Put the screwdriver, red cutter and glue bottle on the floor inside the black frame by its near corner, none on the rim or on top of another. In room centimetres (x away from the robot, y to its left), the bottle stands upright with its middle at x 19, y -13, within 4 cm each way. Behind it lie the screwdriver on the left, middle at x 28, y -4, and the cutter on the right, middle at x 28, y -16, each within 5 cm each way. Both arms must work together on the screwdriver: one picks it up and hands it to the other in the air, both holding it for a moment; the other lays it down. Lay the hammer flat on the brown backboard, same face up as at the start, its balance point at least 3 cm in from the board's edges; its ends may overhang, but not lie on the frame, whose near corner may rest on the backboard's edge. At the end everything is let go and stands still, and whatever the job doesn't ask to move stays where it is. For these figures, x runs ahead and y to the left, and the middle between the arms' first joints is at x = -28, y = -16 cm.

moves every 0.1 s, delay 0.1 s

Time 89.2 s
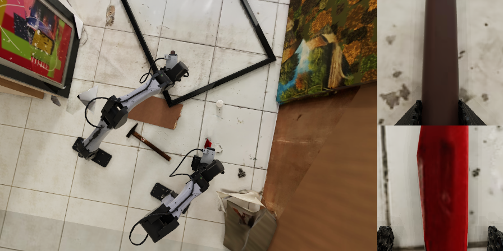C585 R521824240509589545597503475070 L480822353502583556600501495027

R505500506502501497500 L498502497
R504500505 L498503497
R503500504501500498460 L498503497498501501533
R503499503501500499460 L498503497498501501533
R502499502500500499460 L499502497498501500527
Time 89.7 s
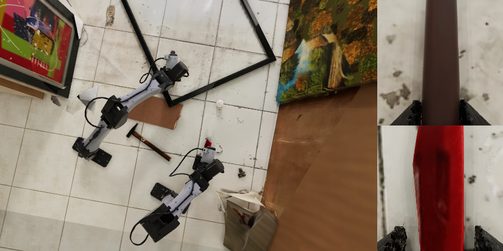C585 R522824241511588546597501475032 L479823353501583556600502495058

R501499501500500499469 L501497500
R501499501500500499473 L502495500
R501499501500500499473 L502496500
R501499501500500500473 L503496500
L503496500
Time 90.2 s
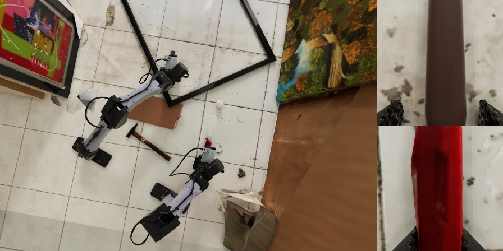C585 R523824241512588546597501474028 L480824352501583555600502495059

L503495500
L502495500
L502495500
L502495500
L502495500
L501496501
L501495501
L500495501
L500496501
L499496502
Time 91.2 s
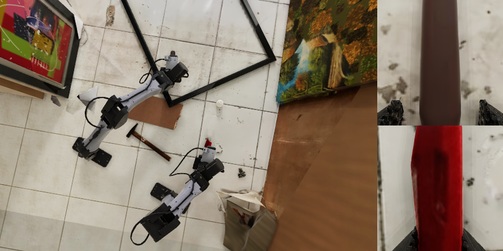C585 R523824241512588546597501474028 L480824352502584554600501494059

L499496502
L499496502
L499496501
L499496501
L499496501
L499496501
L499496501
L499496501
L499496501
L500496502
L500497502
L500497502
L500497502
L500497502
L500498502
